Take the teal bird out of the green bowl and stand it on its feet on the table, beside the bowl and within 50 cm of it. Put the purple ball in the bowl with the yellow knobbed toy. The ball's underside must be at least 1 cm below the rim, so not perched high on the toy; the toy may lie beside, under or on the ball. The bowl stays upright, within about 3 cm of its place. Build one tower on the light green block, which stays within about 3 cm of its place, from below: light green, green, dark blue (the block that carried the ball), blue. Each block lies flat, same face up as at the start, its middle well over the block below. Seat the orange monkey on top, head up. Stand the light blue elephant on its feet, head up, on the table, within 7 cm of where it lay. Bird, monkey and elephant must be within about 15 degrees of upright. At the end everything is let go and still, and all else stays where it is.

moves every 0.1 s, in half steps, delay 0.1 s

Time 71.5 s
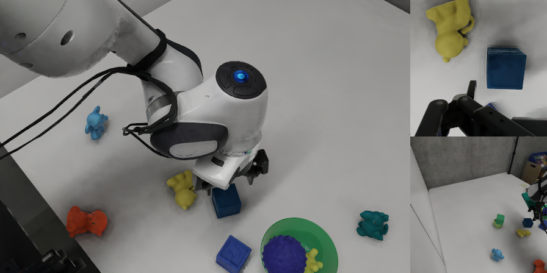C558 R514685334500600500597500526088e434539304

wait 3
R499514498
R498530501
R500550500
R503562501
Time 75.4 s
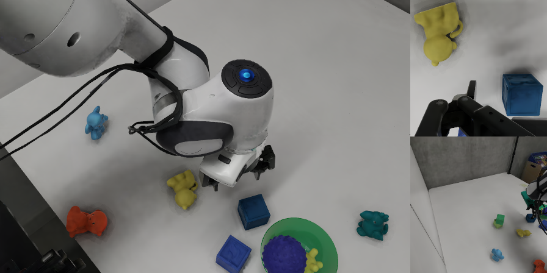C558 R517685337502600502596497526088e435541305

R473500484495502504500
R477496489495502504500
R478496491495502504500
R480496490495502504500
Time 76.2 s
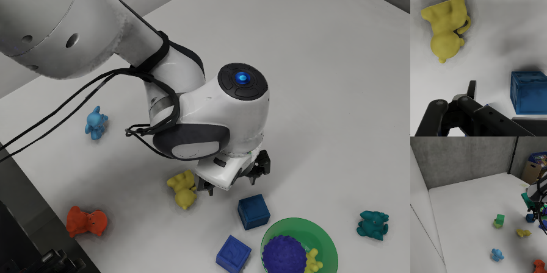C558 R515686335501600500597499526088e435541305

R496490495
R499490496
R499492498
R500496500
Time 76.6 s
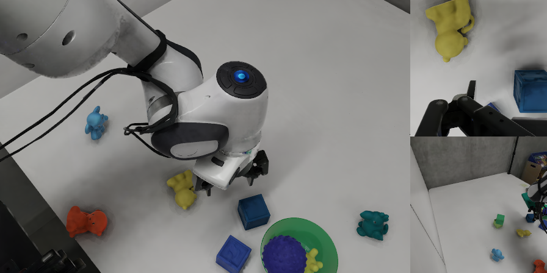C558 R514685334500600499597500525088e434540305

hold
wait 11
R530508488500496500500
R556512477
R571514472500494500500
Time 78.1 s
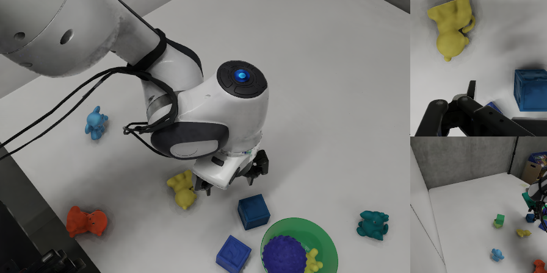C558 R514685334500600500597500526088e435539304

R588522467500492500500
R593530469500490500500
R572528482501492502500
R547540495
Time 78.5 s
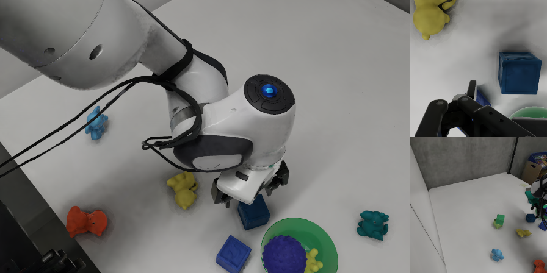C558 R525686327501600499596500528088e440542303

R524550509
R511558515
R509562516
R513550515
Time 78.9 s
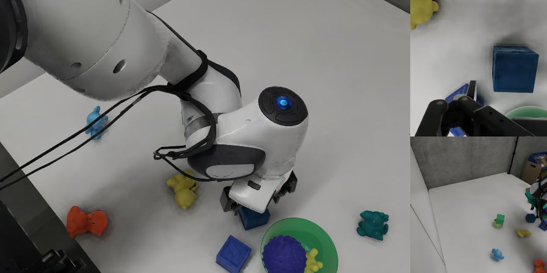C558 R527691326499600498595501530088e444546304

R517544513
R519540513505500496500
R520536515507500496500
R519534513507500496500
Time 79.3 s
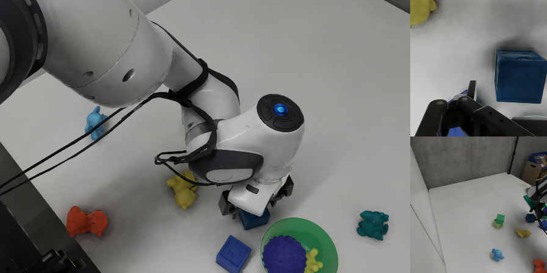C558 R527696326499600497595502530088e446550306

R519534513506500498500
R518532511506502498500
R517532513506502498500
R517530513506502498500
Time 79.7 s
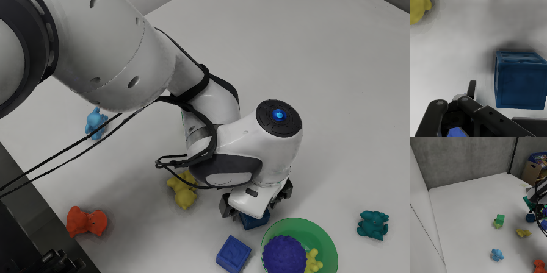C558 R527699326499600497595502530088e447552306

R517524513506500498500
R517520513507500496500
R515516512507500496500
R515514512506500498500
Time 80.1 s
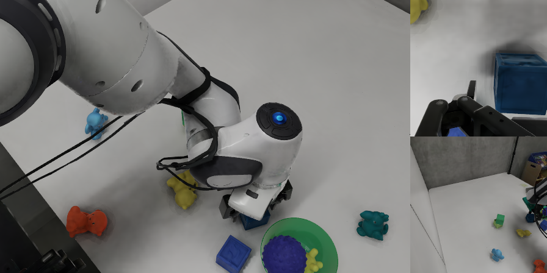C558 R527701326499600497595502530088e448554306

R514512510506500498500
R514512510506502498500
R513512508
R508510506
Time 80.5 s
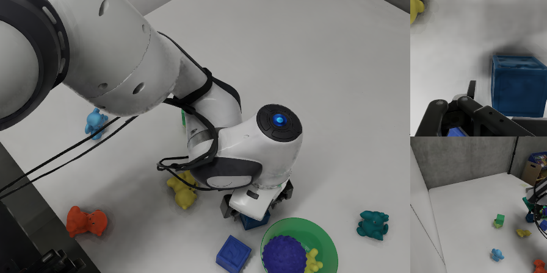C558 R528702327499600499595501530088e448555306

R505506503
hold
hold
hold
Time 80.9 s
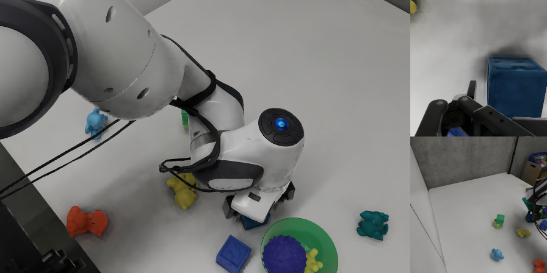C558 R529703327500600500595500530088e449556306

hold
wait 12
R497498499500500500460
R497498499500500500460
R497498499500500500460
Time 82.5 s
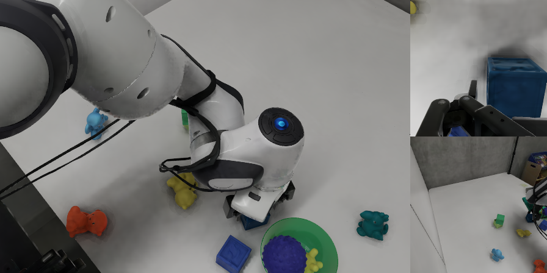C558 R529703328500600500595500530081e449556306

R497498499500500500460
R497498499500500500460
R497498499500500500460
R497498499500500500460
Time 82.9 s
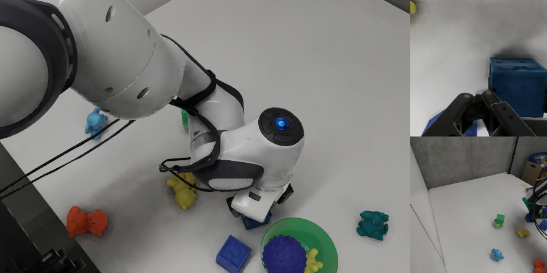C558 R529703328500600500595500530049e449556306

R498500501500500500460
R498500501500498500460
hold
hold
hold
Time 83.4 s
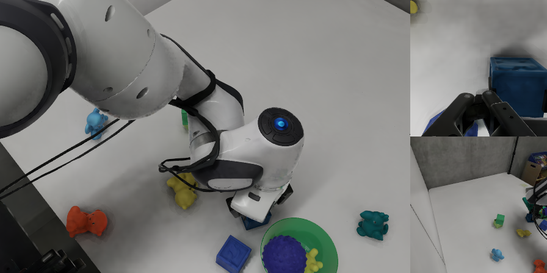C558 R529703327500600500595500530048e449556306

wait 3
R498486501
R498474501
R497446503
R497420505
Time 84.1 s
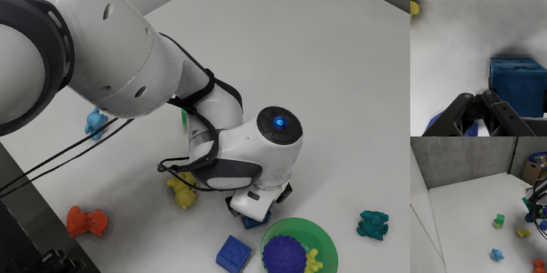C558 R529702328500600500595500531048e448554306

R480406534
R458402563
R446414577497508503490
R441432577495514504490
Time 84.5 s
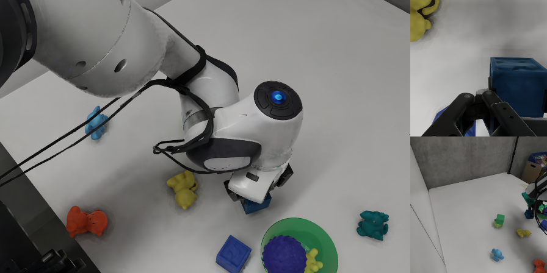C558 R527690335501600502595498531048e443548306

R448446566494518502490
R456456559494520502490
R462458557494520502490
R465458558494520502490
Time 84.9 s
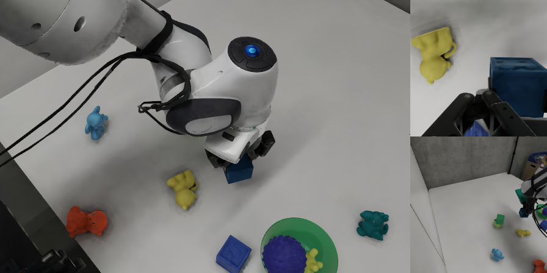C558 R518683348501600502597498525048e434543307

R465456566494520502490
R467456572494520502490
R468458576494520502490
R471460577494520502490
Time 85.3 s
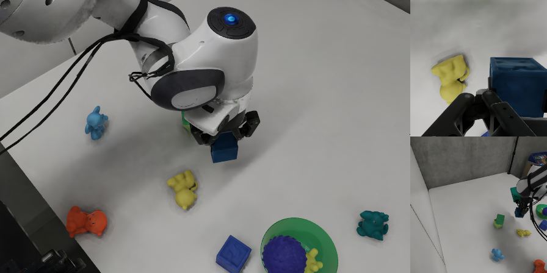C558 R510677358501600502599499517048e428542308

R472462579494522502490
R473464578496522499490
R473466578494520500490
R474470580493518498490
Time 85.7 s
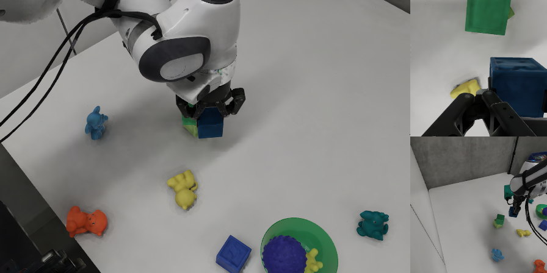C558 R503672370499600503600500508048e423541310

R476474580493518498490
R491486556492514496490
R497500549491510497490
R500512544491506497490
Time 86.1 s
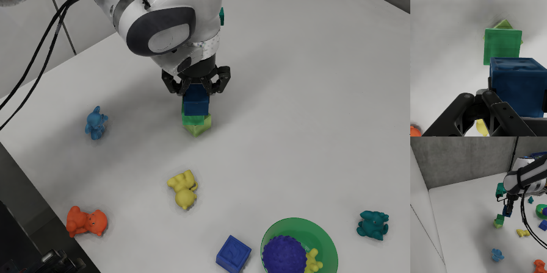C558 R496668380499600504600501502048e420541311

R503518546491504497490
R503518546492504496490
R505516534492504496490
R510522524492504496490
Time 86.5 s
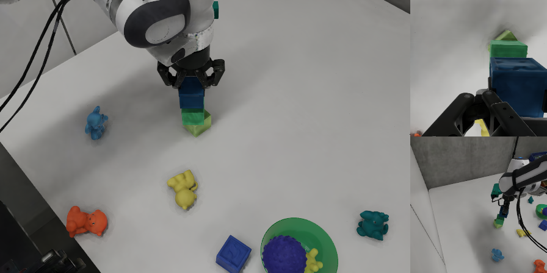C558 R494669386499600503600501500048e418544313

R513526515492502496490
R514528510493502498490
R516528509493502498490
R515526512495504497490
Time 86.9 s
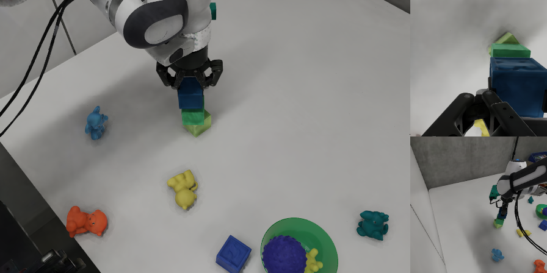C558 R493671387500600502600500501048e418547314

R515526514
R515528514
R516524516
R518520515
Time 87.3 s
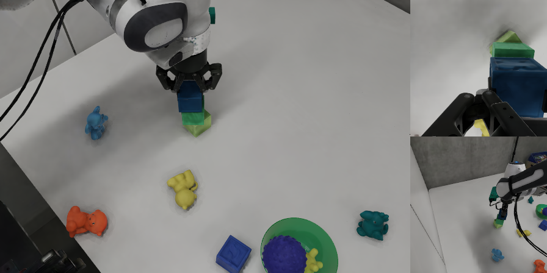C558 R493673386500600501600500501048e418548315

R518514517
R519512519
R519510519
R519510519
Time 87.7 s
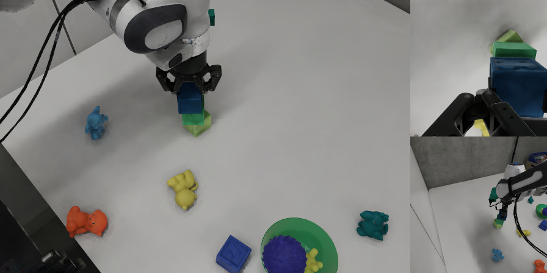C558 R493674386500600500600500501048e418549315

R518510515
R514508510
R506504506
hold
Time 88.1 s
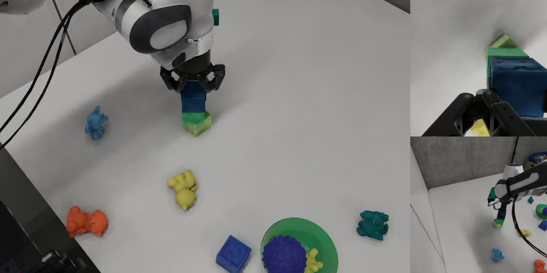C558 R495676388501600501600499499048e419551316

R497496499
R497496497
R496498495
R496498495
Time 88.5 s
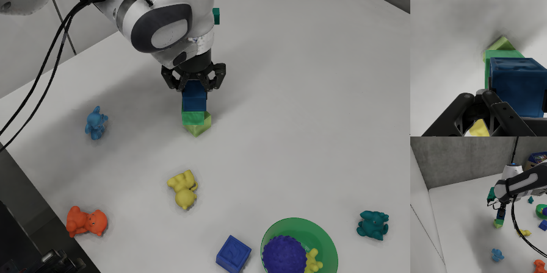C558 R495676389501600501600499499048e420552316

R496498495
R496498495
R497498497
R497498497
R499496496
R499496496
R499496496
R499496498
R499496498
R499496498
R499496498
R499496498
R499498498500500500528
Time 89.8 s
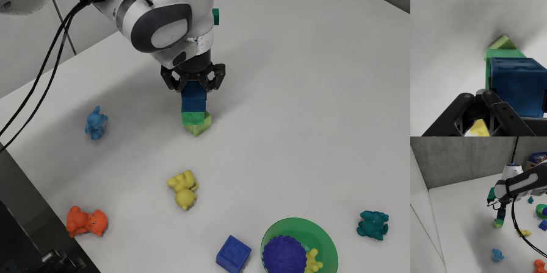C558 R495676389501600500600499499048e420552316

R499498498500500500528
R499498498500500500528
R499498498500500500521
R499500496500500500513
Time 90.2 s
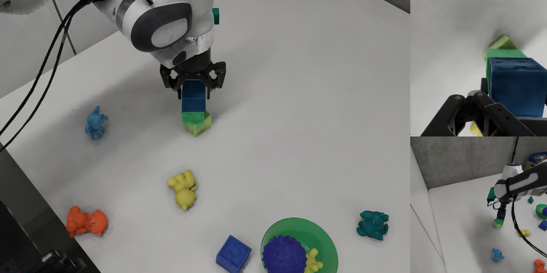C558 R495676389501600500600499499068e420552316

hold
R499502496
hold
hold
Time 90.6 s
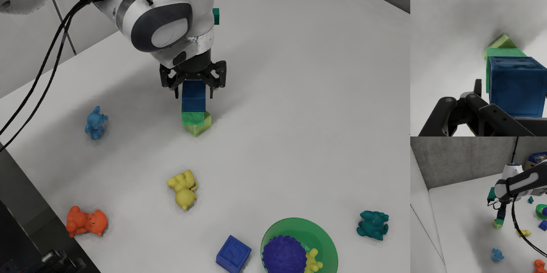C558 R495676388501600500600499499076e420551316

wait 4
R501484502
R501470502
R499438498
R499414492500498500500
R503418463499490503500
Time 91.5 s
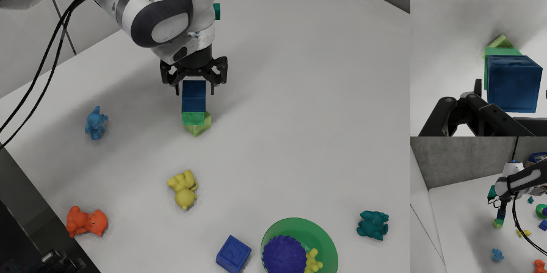C558 R496671389501600500600499500076e420549315

R506434437499482503500
R510456421499476503500
R511476408499472503512
R514488403500468500512
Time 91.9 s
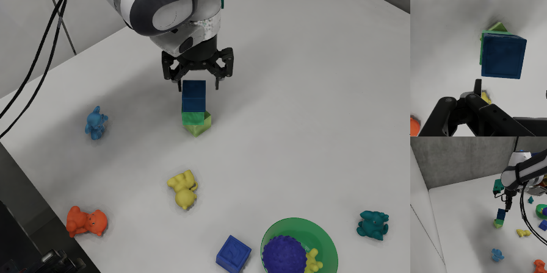C558 R498661381500600500600500507077e419541310

R516492404502466499509
R521500405504466499500
R523504406504466499500
R525506405504466499500
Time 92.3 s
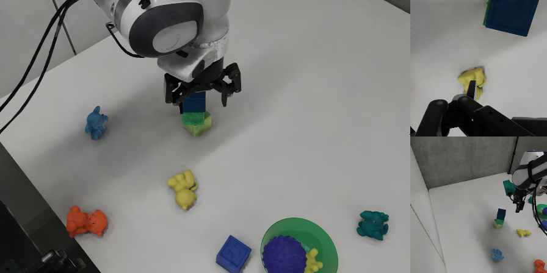C558 R500661368500600498598501520088e420535305

R526510407504466499500
R527514411504466499500
R526516413504466499500
R527520417506466498500
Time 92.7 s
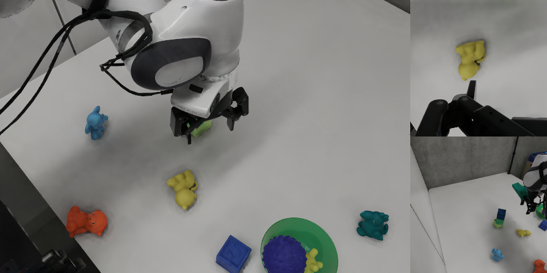C558 R503664353499600498593501536088e422530301

R528524419506466498500
R528524419506468498500
R528526421506468498500
R528526421506468498500
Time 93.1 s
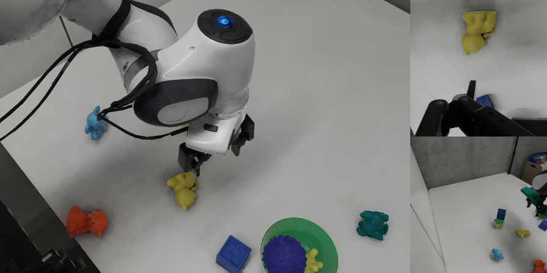C558 R507669338499600498585502552088e427528297

R531528422506468498500
R531528422506470498500
R533528422508470497500
R533526422508470497500
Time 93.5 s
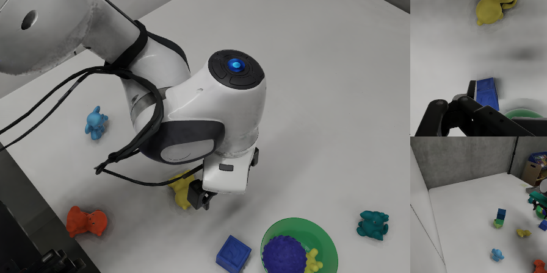C558 R510674324499600497576503565088e432528294

R534524423508472497500
R534520430508474497500
R530514439505476496500
R528510453505480496500
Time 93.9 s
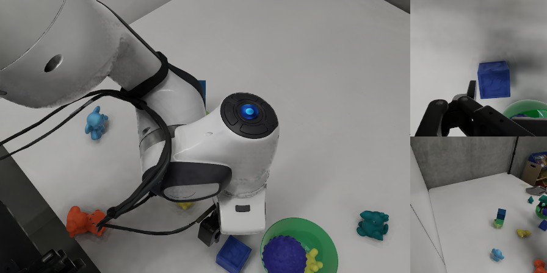C558 R513678311498600498565503576088e438528291

R524508465505486496500e528498476
R521512480505490496500e526502483
R519516487505494496500
R518516492505494496500
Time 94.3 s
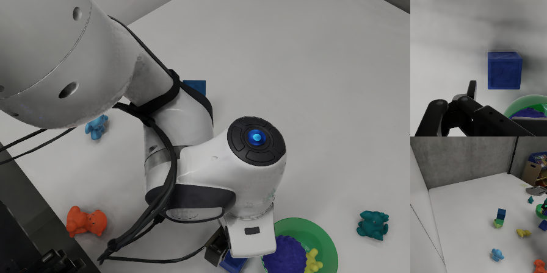C558 R514680305498600498559503580088e441528289

R518518492503496495500
R520520491503498495500
R520524491
R522526491503498495500
